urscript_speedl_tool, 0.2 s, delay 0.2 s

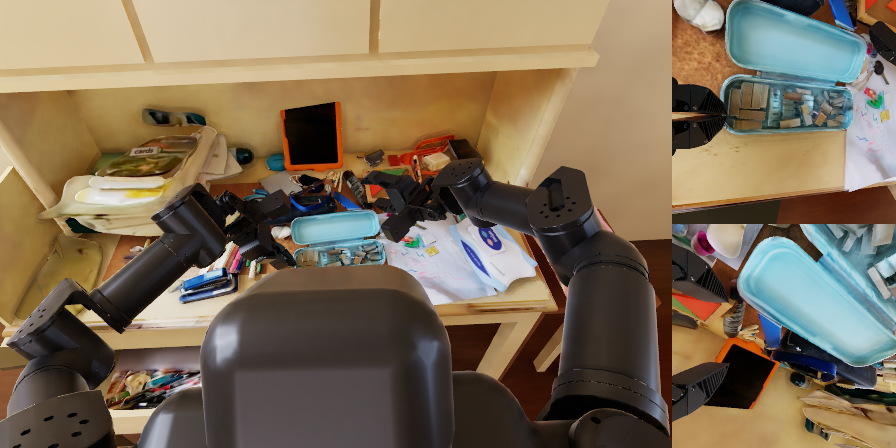R 70 722 779, -61 47 64, -47 -86 18, 66. L -132 773 587, 51 86 7, 14 0 -99, 0. Camera 803, -2 74 68, 100 3 0

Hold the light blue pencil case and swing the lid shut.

speedl(in_tool([0.032, -0.012, 0.031, 0.00, 0.00, 0.00]), a=5) # right
rq_move(1) # right
speedl(in_tool([0.000, 0.000, 0.000, 0.00, 0.00, 0.00]), a=5) # left
rq_move(255) # left
